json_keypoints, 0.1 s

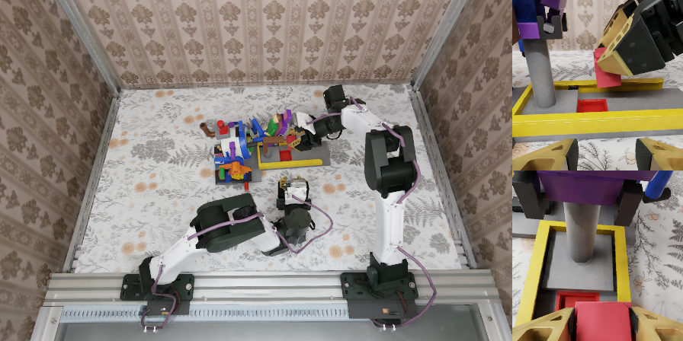R 441 -90 79, 1 81 -58, 99 7 12, 31. L 299 -83 65, 100 -1 -4, -1 -100 2, 35. Camera -158 1 948, 49 3 -87, 0 -100 -3
{"right": {"points": [439.0, -187.2, 148.9, 415.3, -91.4, 76.1, 465.9, -87.8, 82.2]}, "left": {"points": [179.4, -82.0, 70.1, 299.0, -111.0, 65.9, 299.6, -55.7, 64.8]}}

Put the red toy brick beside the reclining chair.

{"right": {"points": [429.7, -181.9, 132.9, 415.3, -84.9, 63.1, 435.2, -83.4, 64.0]}, "left": {"points": [179.3, -81.8, 70.1, 298.9, -110.3, 65.9, 299.5, -56.1, 64.8]}}
